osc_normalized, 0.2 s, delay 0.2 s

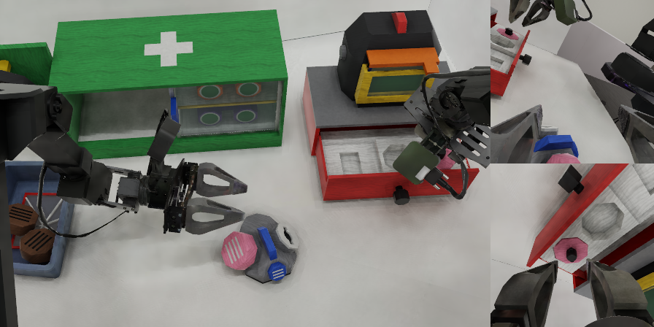R 379 -300 111, 26 -21 -94, 76 65 6, 35. L 282 41 140, -18 -98 -5, -88 13 46, 69. Camera -104 59 826, 55 -4 -83, -7 -100 0

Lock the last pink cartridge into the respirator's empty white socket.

[0.002, 0.003, 0.001, 0.003, -0.005, -0.001, -0.04, 0.003, 0.003, 0.001, 0.000, 0.000, 0.000, -1.00]
